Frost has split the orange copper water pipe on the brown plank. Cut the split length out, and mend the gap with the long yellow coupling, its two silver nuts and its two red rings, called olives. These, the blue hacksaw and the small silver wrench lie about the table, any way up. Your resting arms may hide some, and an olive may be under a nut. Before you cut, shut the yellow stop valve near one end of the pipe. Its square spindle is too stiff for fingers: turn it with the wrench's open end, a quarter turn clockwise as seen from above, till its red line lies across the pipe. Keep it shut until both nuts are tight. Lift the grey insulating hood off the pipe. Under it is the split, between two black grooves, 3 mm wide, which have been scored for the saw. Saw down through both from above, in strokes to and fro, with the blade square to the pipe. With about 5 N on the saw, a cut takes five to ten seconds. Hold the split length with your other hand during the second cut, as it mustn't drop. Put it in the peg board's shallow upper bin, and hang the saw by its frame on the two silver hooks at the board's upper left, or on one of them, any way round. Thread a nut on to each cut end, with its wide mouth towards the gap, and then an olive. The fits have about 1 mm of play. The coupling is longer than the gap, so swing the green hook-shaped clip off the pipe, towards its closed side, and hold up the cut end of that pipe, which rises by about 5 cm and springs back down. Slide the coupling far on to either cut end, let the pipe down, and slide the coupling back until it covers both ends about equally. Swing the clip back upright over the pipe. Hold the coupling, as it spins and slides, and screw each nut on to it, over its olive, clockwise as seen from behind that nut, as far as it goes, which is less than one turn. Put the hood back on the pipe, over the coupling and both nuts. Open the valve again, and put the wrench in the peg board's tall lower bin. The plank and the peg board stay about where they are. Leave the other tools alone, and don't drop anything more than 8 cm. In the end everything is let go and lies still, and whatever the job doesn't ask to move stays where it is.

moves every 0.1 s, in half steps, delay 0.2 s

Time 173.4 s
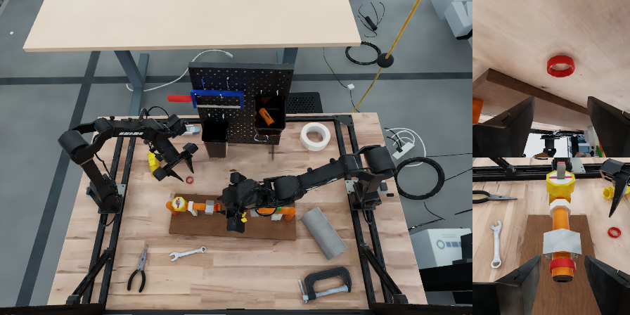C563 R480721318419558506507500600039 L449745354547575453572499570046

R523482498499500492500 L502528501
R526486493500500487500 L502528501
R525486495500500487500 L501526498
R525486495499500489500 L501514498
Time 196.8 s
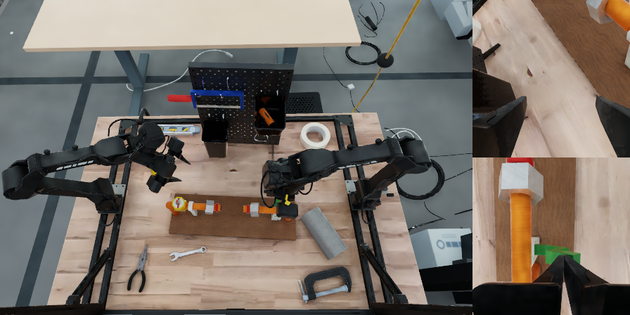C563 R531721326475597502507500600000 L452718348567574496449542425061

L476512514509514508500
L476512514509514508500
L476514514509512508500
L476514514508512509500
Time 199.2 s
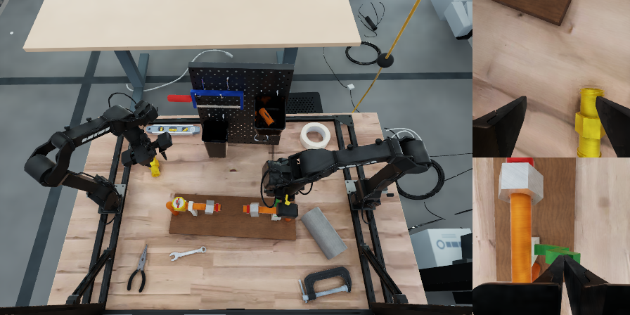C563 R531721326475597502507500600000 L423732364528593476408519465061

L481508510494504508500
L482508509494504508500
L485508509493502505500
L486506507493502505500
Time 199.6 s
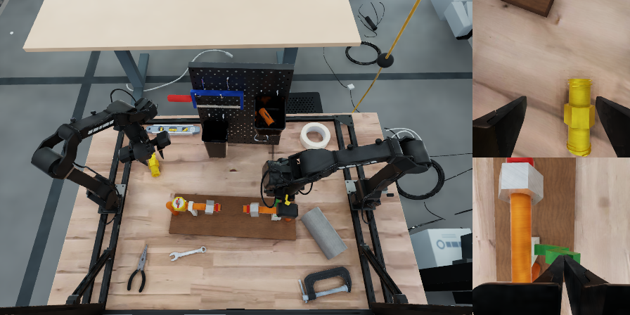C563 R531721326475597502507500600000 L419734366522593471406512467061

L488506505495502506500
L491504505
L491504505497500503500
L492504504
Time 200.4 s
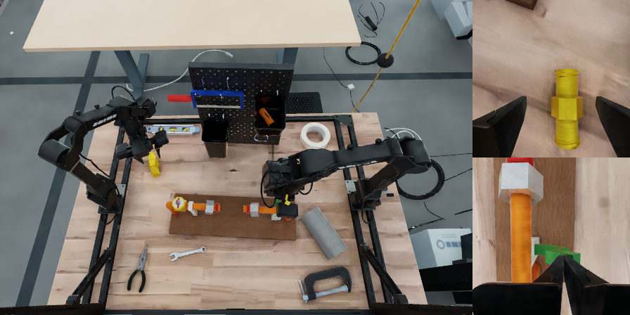C563 R531721326475597502507500600000 L414735368518592465405506468061

L495502503
L495502503497500503500
L493502502
L492502504496500502500
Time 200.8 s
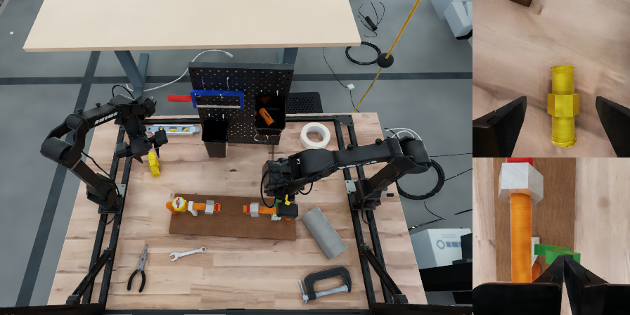C563 R531721326475597502507500600000 L413736369516592464405504468061

L492504504
L492504504496500502500
L492504504
L493502502
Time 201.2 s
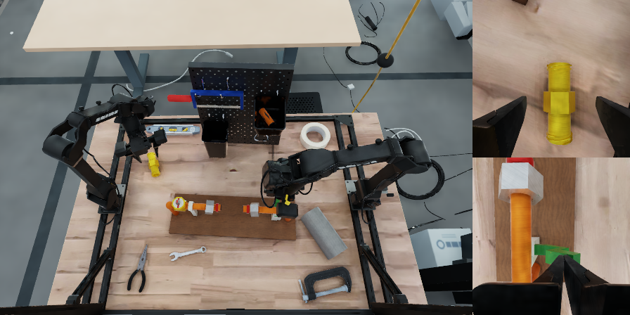C563 R531721326475597502507500600000 L412737370515591462405502468061

hold
hold
hold
hold
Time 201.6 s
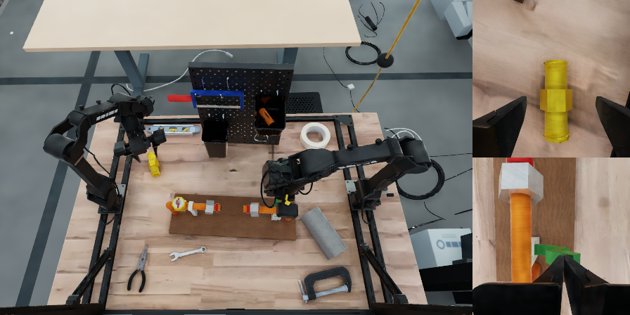C563 R531721326475597502507500600000 L411737370514591461405501468061

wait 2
L503512500
L506524499
L506530499497498500500
L506530499
L505528497
L504528498
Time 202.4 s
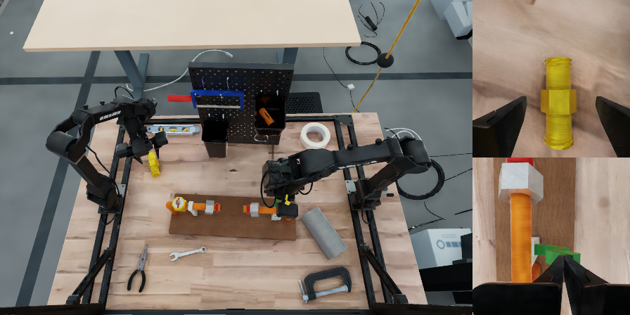C563 R531721326475597502507500600000 L412741370514591460405501468061

L501528498
L500528500
L500526500
L501524498
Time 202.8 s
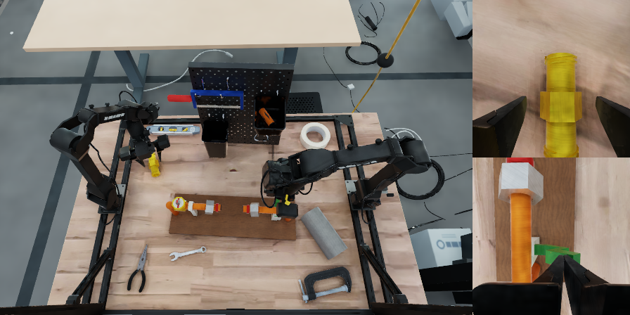C563 R531721326475597502507500600000 L412747370514591460405501468061

L501522498
L501516498
L500508500
hold
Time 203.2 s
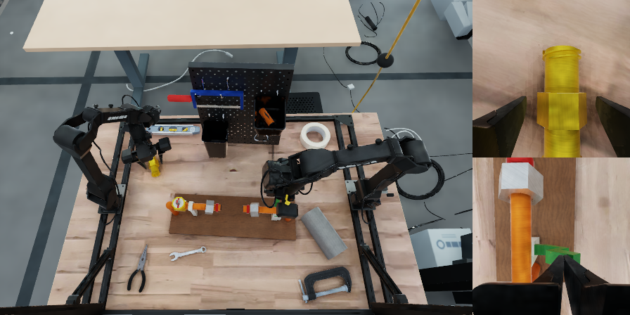C563 R531721326475597502507500600000 L412752370514591460405501468061

hold
hold
L501500498500500500460
L500500500500500500460
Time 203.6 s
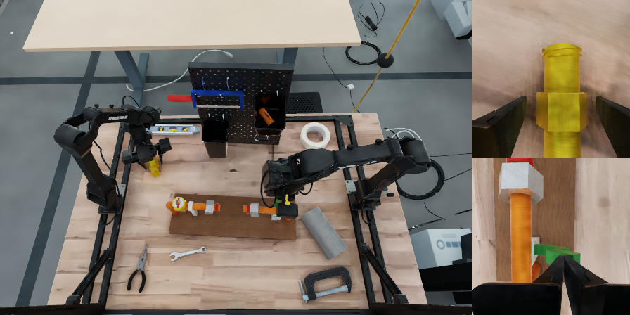C563 R531721326475597502507500600000 L412752370514591460405501468061

L500500500500500500469
L502498501500500500478
L500500500500500500478
L502500501501500498477
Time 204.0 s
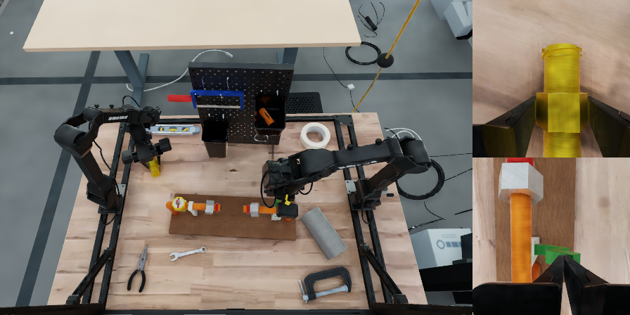C563 R531721326475597502507500600000 L412752370514591460405501468042

L500468500
L500436500
L502450501
L500482500
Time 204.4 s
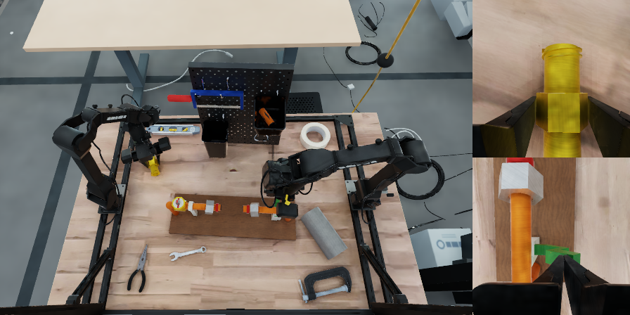C563 R531721326475597502507500600000 L412749370515591460405501468042

hold
hold
hold
hold
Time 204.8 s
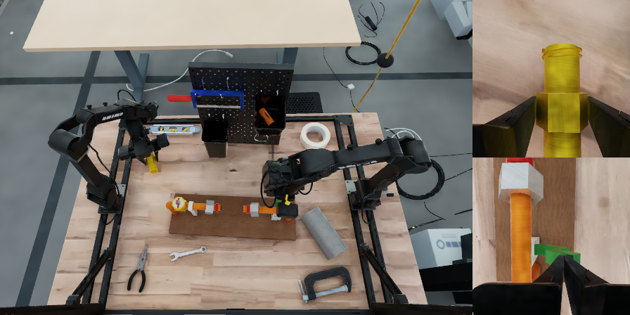C563 R531721326475597502507500600000 L412744370515591460405501467042

R499478492 L517488488505498491490
R500458484 L535474477510496482490
R491468480502500507540 L536474475510496482490
R482494480501500514540 L527482483509496486490
R477506481500500518531 L520484485507496488490
R478508479499500517511 L520484485506496487490
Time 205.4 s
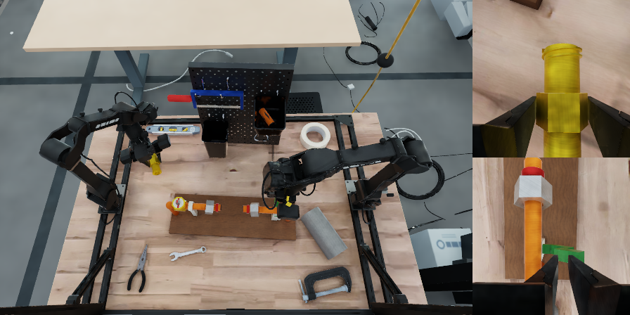C563 R529716323472596503506499600018 L417740366524591466407512466042

R478506482500500516500 L521482484505496488490
R481508479502500517500 L521482487505496488490
R478504479500500518500 L521482487505494488490
R478506479500500518500 L521484487507494488490
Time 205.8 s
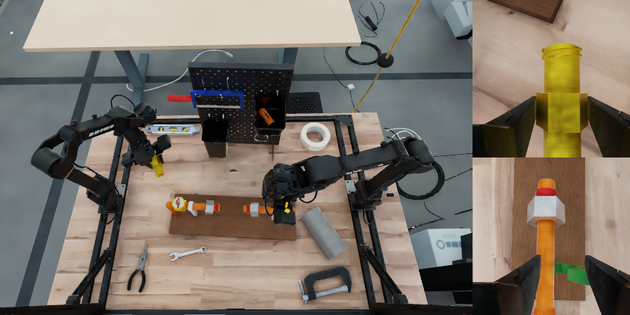C563 R525717319461592503506499600039 L421737363532590470409521464042

R478504482502500517500 L523484485507494488490
R486512489502500510500 L523482485505494488490
R495518496 L521482487503494490490
R500520500 L521482487503494490490
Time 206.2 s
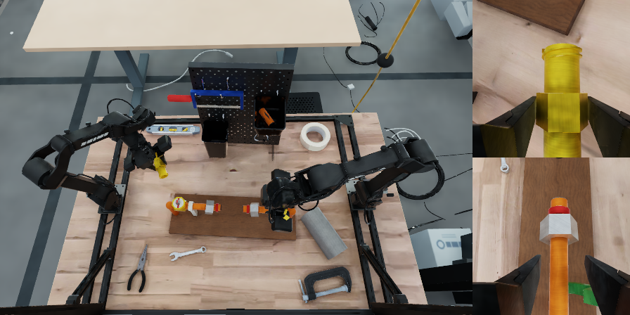C563 R520718316450586504506499600039 L426734360540588476413529462042

R501522498 L521482487505492488490
R500520500 L521484484502492488490
R500520500 L521484487502492488490
R500514500 L512488492502496494490
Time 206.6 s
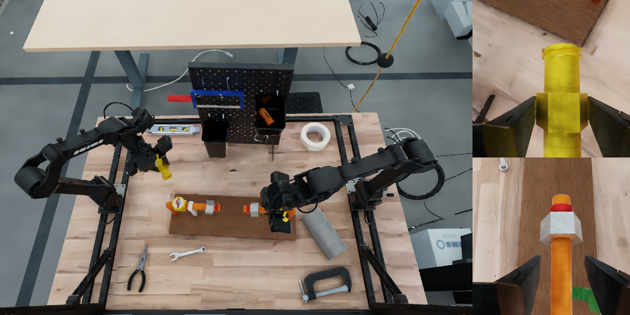C563 R520722315449586504506499600039 L430731358548586480417537458042

R500512497 L512488492502496494490
R501516498 L517484488502494491490
R501522498 L523482485500490490490
R501522498 L521484484499490492490
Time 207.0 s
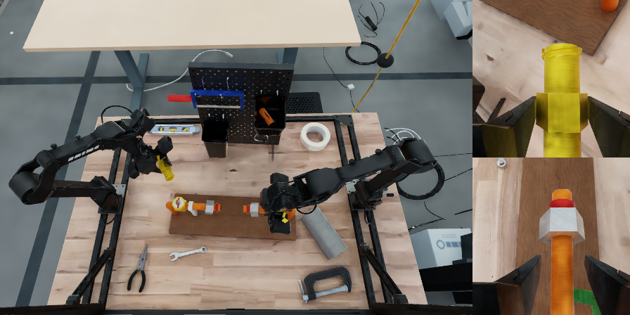C563 R520725316449586504506499600039 L433728356553583484421542456042

R500520500 L520484485501492493490
R500520500 L520482485501492493490
R502512501 L514488493501494493490
R500506500 L512490492499494494490
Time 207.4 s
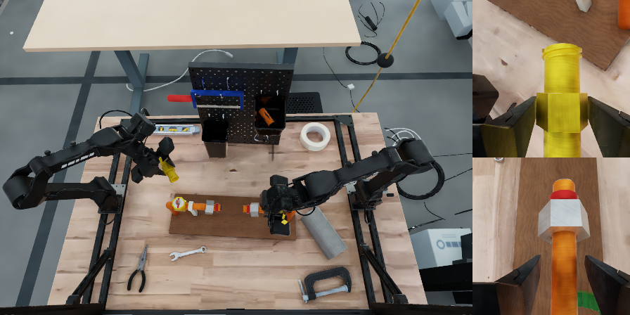C563 R520728315449586504506499600039 L437725353558580487426546451042

L516486490499492494490
L513488490500494497490
L512488492498494496490
L516486490498492496490
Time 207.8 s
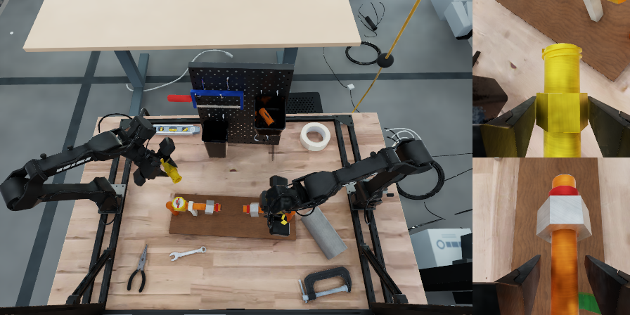C563 R520729316449586504507499600039 L440723351562578490430548447042

L513488490498494496490
R501500498500500500472 L513488490500494497490
R501500498500500500472 L517486488498492496490
R500500500500500500482 L514488493498494496490
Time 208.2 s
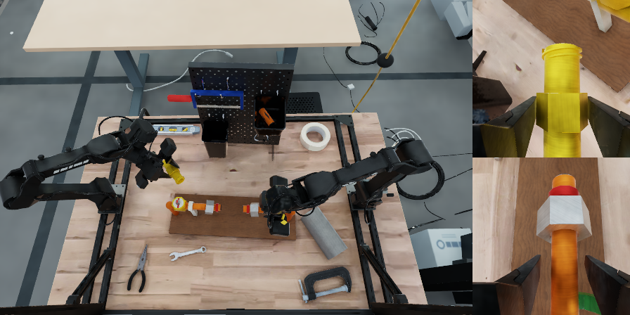C563 R520730316449586504506499600034 L443721349563577492434549444042

R502500501500500500490 L512488492497494497490
R501500498498500499490 L516486490498492499490
R500496500499500507490 L521482484496490499490
R498486499500500516490 L523484485494490498490
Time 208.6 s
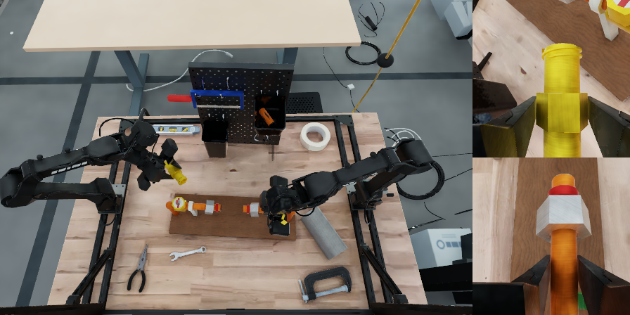C563 R520730316449586505507498600022 L445719347565576495437550441042

R502482501502500523490 L523486485494490498490
R501480498501500524490 L523488485496488499490
R503482500501500524490 L522488482494488501490
R501482498501500521490 L524490483493490502490
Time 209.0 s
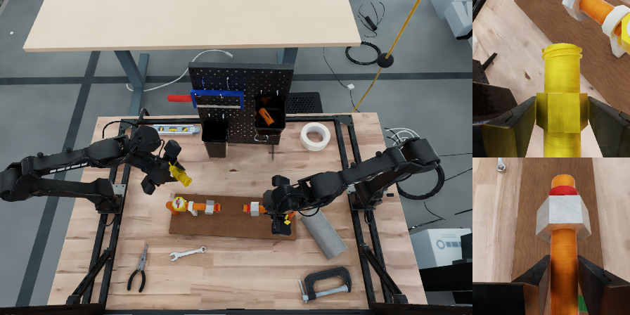C563 R520727316440580505507499600022 L450716344566575497442548435042

R501490498500498513490 L524492483493490502490
L524494483492488504490
L524494483492488504490
L524496483492488504490
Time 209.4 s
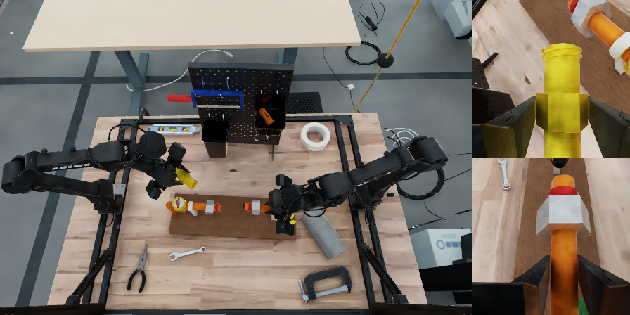C563 R520725316431572505507499600022 L454714341565576499446545429042

L524496483492488504490
L524496483492488504490
L524496483492488504490
L522500482492488506490
